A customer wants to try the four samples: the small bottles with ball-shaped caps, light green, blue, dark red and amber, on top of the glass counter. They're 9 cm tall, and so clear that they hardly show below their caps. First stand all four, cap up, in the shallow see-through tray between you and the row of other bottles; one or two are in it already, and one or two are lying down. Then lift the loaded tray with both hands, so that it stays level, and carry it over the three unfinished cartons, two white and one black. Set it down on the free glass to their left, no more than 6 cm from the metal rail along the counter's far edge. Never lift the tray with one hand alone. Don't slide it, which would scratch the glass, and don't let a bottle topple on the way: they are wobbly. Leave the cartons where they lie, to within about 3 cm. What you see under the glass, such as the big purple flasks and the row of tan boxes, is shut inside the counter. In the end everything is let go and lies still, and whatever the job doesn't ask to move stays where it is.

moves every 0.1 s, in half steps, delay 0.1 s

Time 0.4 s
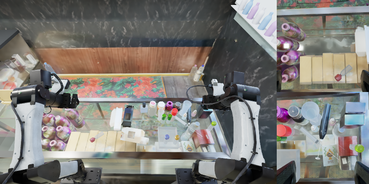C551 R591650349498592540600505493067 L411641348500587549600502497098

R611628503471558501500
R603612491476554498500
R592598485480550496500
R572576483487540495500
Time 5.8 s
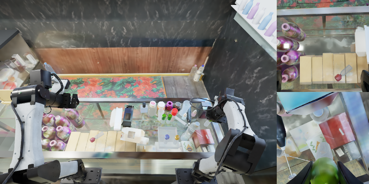C551 R604685348507598518593500464027 L411641348500587549600502497098

R343430458492444499490
R343440456493438497490
R352452454493434495490
R361456451495434493490
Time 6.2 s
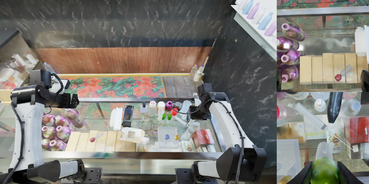C551 R575675345499598518600501500027 L411641348500587549600502497098

R385468452497440493490
R405478454499446494490
R442500465501464494490
R466514475503476494490
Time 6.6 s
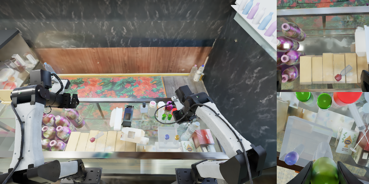C551 R553673339494599515594501533027 L411641348500587549600502497098

R493514484503488494490
R503508494505494495490
R503496505509496498490
R503492507509496498490
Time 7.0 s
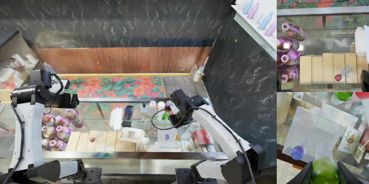C551 R550675335494599512592501539027 L411641348500587549600502497098

R503492505507496497490
R503492505507496497490
R503494505507498497490
R503494505507498497490
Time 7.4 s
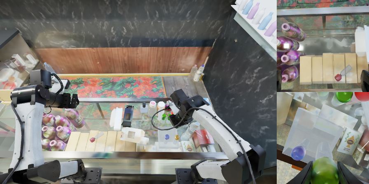C551 R550675336494599514591500540027 L411641348500587549600502497098

R503498505
R504500503
hold
hold
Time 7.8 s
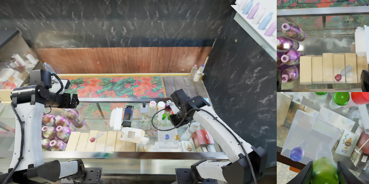C551 R551674336495599516591498541027 L411641348500587549600502497098

hold
hold
R502522500
R502540500
R504558503
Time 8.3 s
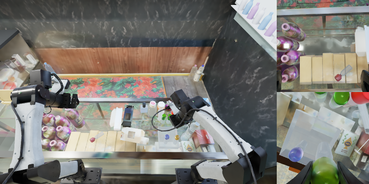C551 R551678335496599514591498541027 L411641348500587549600502497098

R502562509502498500490
R499562514
R497562516506500503490
R497554518507500503490
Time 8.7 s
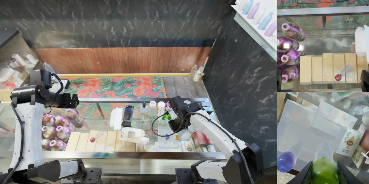C551 R552688334497599512590498543027 L411641348500587549600502497098

R495548517507502503490
R495538517507502503490
R497532518506502503490
R497520516
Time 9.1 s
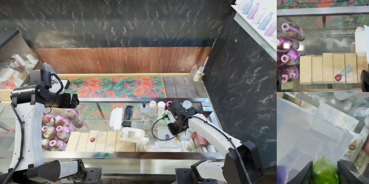C551 R551696335496599514590497543027 L411641348500587549600502497098

R498510512
R500506508
R501508504
R502508502
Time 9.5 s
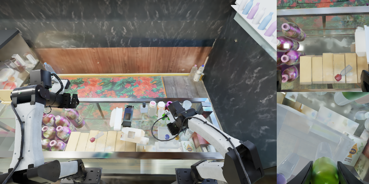C551 R551696336495598517590497543027 L411641348500587549600502497098

R504508503
R504508501
R504506501
R502504500
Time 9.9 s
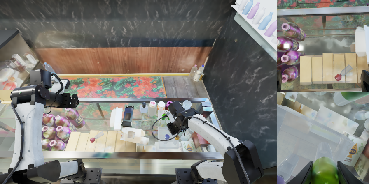C551 R551697336495599516590497542027 L411641348500587549600502497098

hold
hold
hold
R500502500498500500530 L500500500500500500468
R500502500498500500530 L500500500500500500468
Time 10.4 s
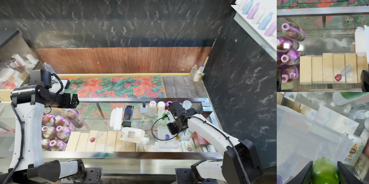C551 R551697336495599516591497542028 L411641348500587549600502497091

R498500500498500500526 L500500500500500500482
R498496500
R498494500
R498494500
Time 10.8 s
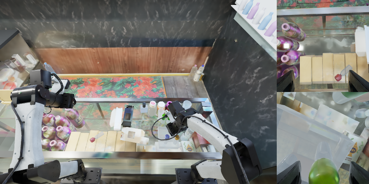C551 R551698336496599515591497542055 L411641348500587549600502497067

R498494500
R498474498 L498524498496512501500
R499452496 L497548493489524502500
R504418489497484507500 L499598482484550501500
R515396476488470510500 L501626476484572497500
R520406457481454517500 L511648461496592491500
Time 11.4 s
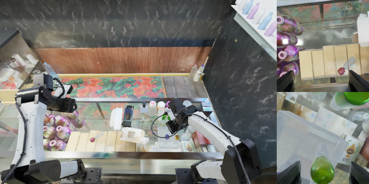C551 R551691339495598517590497544055 L410653345505592539599500487067

R516426438476442522500 L523648453507606485500
R506458424475436526500 L541638445526610479500
R496468422480436531500 L553626445542608473500
R485474426489436539500 L561604448554596472500
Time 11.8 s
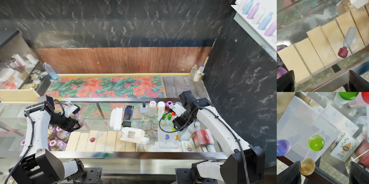C551 R556681336485599507578507562055 L411681333529593523585487448067

R481474429494436544500 L563584455560582473500
R472482423504430554500 L555554470557564480500
R463494414509422561500 L547538478552548485500
R456502410522422569500 L532510494541530489500
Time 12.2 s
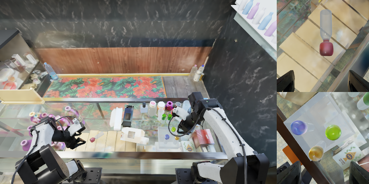C551 R556679329467594501555518582055 L418698322549584525560488421067

R449498417533422575500 L522496502528518491500
R446492431539434573500 L517486507520510492500
R446486443544442567500 L517486505514506492500
R452484454540456556500 L518486501510502490500
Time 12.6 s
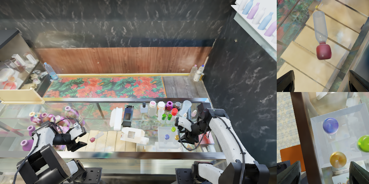C551 R553682320442582499520516597055 L420701322552580529551498414067

R458484462535468549500 L518486499508502489500
R466482473524480537500 L517490497504500491500
R471482480513488527500 L513492494500500492500
R476482485506494522500 L509496494497500493500
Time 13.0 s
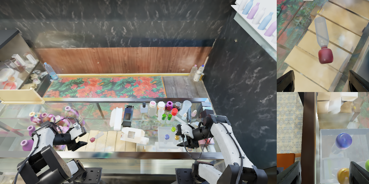C551 R550682316430571501503502600055 L421699323554578532550501414067

R481484484501498518500 L508498491497500495500
R483486484499500516500 L506500491495500495500
R483486484497500516500 L505500493494500497500
R485488485495502513500 L503500494
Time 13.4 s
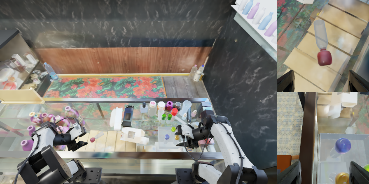C551 R549682316427569502500498600055 L421699323555577532550500414067

R488490488494502509500 L503500496
R494494489493502507500
R498496491493502503500
R499500494
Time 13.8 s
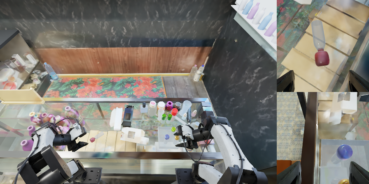C551 R547680314424565502501498600055 L422699322556577532550499414067

R501502496
hold
hold
hold
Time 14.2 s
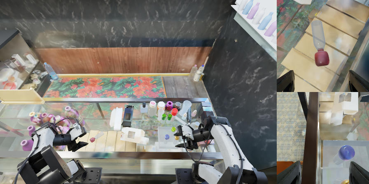C551 R547680314424565501501500600055 L422699322556577532550499414067

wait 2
L505518505
L514532511
L520546514
L518552522503498505500
L509552530507496505500
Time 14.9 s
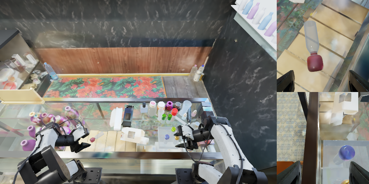C551 R547680314424565501501500600055 L426703321558577528550494413067

L506552534509496506500
L504548535511496506500
L504546535511496506500
L498530532513498507500
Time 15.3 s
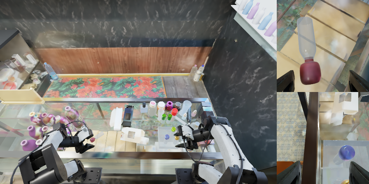C551 R547680314424565501501500600055 L429710322557577527550493414067

L492518529511498506500
L491508527511498506500
L494506519509500504500
L495506515509502504500
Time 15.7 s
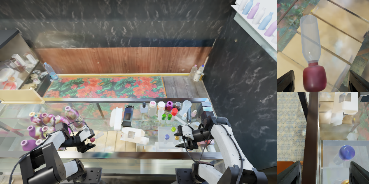C551 R547680314424565501501500600055 L429712324556577530552495415067

L495506513507502503500
L496506511507502503500
L498504510506502501500
L499502506
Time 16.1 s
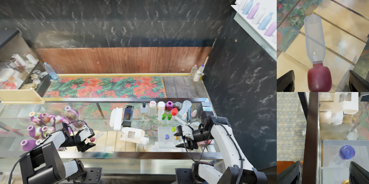C551 R547680314424565501501500600055 L428713325555577531552498415067

hold
hold
hold
hold
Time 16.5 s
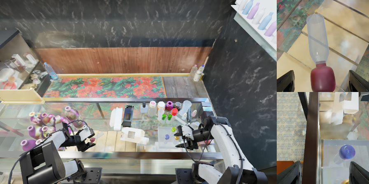C551 R547680314424565501501500600055 L428713326555577532552499415067

hold
hold
hold
L502498498500500500460
L502500498498500500460
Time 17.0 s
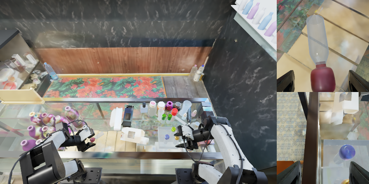C551 R547680314424565501501500600055 L428713326555577532551499414058

L500500498498500500460
L500498498500500500472
L500498498500500500473
L500498498500500500474
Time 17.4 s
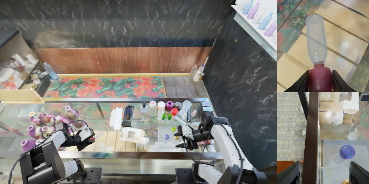C551 R547680314424565501501500600055 L428713326555577532551499414027

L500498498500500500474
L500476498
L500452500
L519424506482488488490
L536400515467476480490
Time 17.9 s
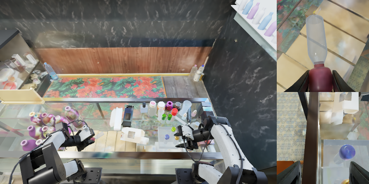C551 R547680314424565501501500600055 L429711326555577532551498414027

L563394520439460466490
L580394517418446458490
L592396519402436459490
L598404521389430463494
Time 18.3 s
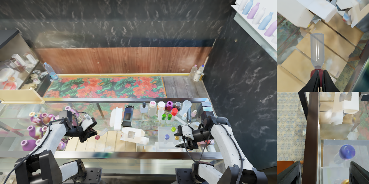C551 R547680314424565501501500600055 L438695331562576522558474423003

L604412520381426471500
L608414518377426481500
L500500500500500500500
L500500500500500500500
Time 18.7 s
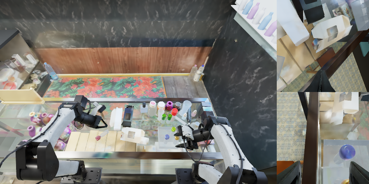C551 R547680314424565501501500600055 L457681335569572500567436461000

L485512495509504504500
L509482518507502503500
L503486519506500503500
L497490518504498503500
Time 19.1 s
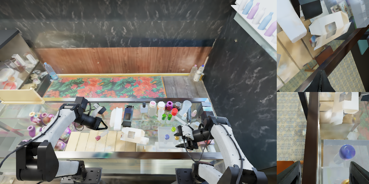C551 R547680314424565501501500600055 L454684333569572500566437458000

L497490518506498503500
L483496515515502505540
L470504511523506508540
L444520504542516516540
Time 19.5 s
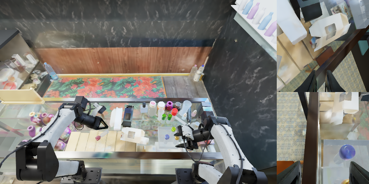C551 R547680314424565501501500600055 L454683334569572502566438456026

L421534495561524524527
L410548483573532534520
L406552480582540542507
L415550484577542545500
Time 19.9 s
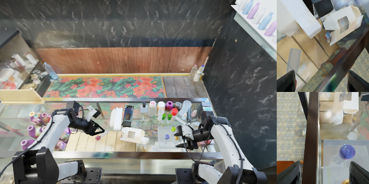C551 R547680314424565501501500600055 L444687331565575513565454440065

L423550487570542548500
L438542492557538543500
L446538494547532539500
L462526499533522531500
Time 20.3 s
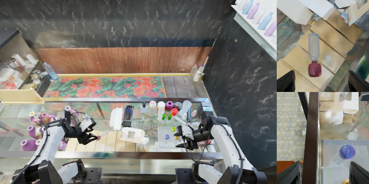C551 R547680314424565501501500600055 L435694327556579526559485420065

L473518501522514523500
L481510505513508515500
L483510505510504512500
L483510503506500511500
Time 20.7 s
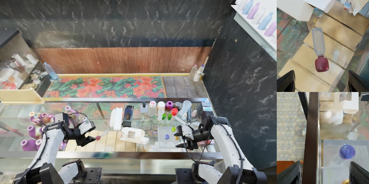C551 R547680314424565501501500600055 L433695327553580529553496415065

L485510503506500509500
L487508502505498507500
L492504500503500505500
L496502501
